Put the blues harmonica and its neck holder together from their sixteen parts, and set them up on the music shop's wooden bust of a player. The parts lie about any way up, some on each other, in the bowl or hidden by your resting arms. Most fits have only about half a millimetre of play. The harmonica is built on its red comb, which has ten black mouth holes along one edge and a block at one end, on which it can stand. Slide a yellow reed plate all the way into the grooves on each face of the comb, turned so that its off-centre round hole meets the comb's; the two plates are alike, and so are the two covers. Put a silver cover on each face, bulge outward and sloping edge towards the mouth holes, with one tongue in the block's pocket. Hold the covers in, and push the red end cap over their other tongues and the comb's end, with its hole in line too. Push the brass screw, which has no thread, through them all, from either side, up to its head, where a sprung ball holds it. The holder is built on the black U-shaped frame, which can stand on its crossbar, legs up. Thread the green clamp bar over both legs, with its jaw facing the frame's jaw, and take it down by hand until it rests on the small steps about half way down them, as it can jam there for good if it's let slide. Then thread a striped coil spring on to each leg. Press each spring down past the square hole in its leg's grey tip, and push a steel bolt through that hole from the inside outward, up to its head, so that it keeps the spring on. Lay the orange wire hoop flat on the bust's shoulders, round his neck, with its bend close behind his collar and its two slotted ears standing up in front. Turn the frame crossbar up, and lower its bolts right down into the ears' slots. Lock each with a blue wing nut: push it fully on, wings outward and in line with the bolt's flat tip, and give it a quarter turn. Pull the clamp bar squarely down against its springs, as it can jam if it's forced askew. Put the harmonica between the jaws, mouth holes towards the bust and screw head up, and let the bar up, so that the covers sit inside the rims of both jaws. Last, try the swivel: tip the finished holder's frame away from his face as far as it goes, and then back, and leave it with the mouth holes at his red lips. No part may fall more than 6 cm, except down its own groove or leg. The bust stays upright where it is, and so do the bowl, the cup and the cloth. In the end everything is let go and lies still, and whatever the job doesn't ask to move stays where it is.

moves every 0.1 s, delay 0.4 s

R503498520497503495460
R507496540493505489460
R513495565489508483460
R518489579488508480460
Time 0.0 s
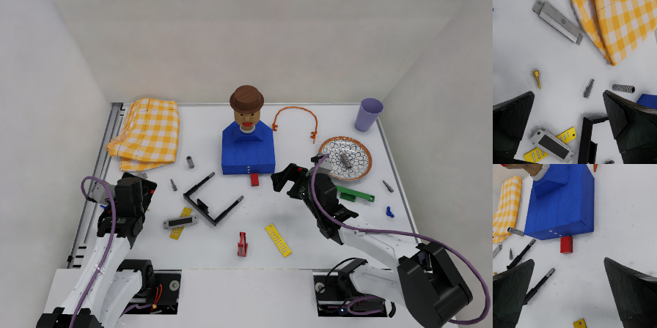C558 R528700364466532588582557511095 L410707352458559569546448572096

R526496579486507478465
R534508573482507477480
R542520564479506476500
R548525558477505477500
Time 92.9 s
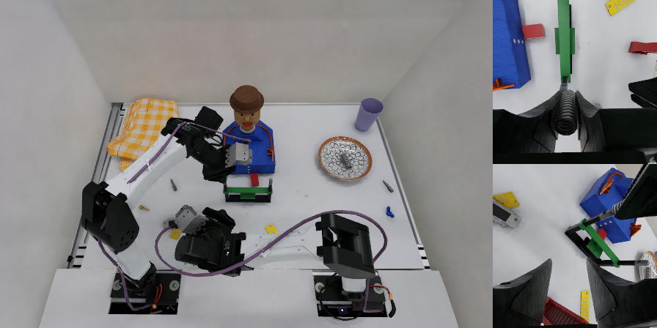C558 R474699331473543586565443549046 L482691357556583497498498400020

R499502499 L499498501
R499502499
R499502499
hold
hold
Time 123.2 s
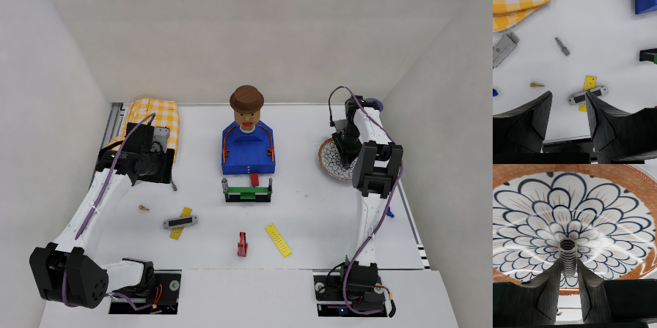C558 R589728394499600499597501523020 L432690360507585552599501485048

hold
hold
R500489500 L520497508504499492500
R500477500 L541495516508498484500
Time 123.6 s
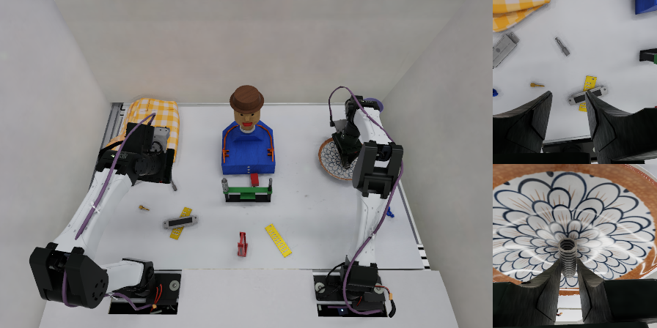C558 R589728394499600500597501523020 L432690360507585552599501485048

R490462507506499502490 L566490523512498474500
R479448514512498504490 L583487527514497466500
R460436522522497508490 L585488521512497463500
R442425528530495511490 L581490515509497463500
R427418530536492516490 L575490508506498464500
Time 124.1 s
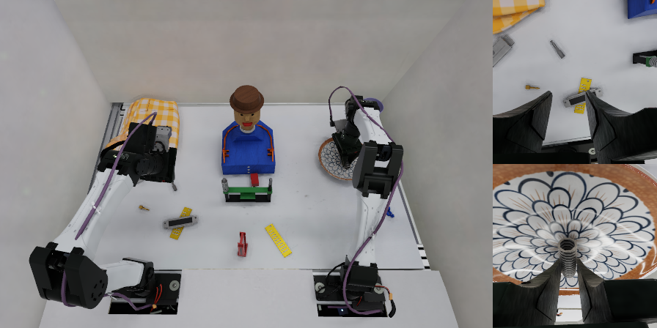C558 R589727394499600500597501523020 L437689361512583555599496485048

R422420529539491518490 L571487504504499464500
R420428522539489522490 L568486498503501464500
R420435517539488523490 L567485493501503465500
R417438506540485526490 L565485486500505465500
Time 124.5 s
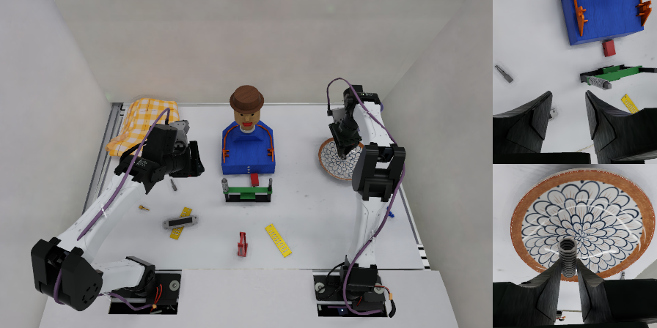C558 R580713398494599516597502526020 L460686365535570563593469483048

R415436500543483528490 L564482482498506465500
R415439486544480530490 L561483475497507465500
R417439478546478531490 L558482471495509465500
R427447472544477529490 L554483463493511464500
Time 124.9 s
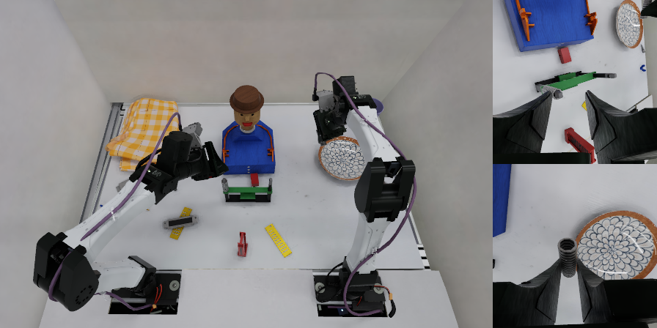C558 R559696399475586544593508537020 L479683363555556562580443481048

R436453470541478527490 L551481458492512464500
R451459475535481523490 L536484469494509473500
R461464477530484520490 L522486482497506481500
R470466483526487516490 L510488496499502488500
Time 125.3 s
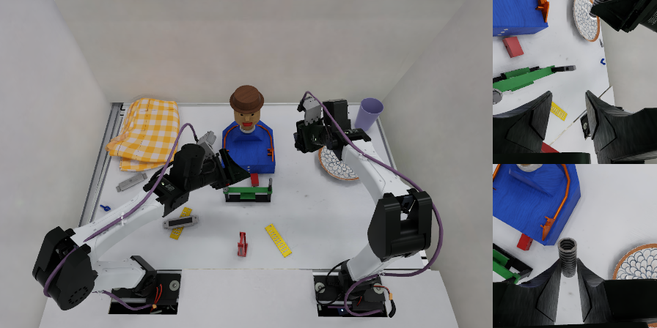C558 R536689388448560561582514556020 L496681354573541555559422480048

R476468484522489514490 L504496500500501493500
R480470486519490512490 L502503499499501496500
R484473487517491510490 L501506498
R485476486515492509490 L501507499
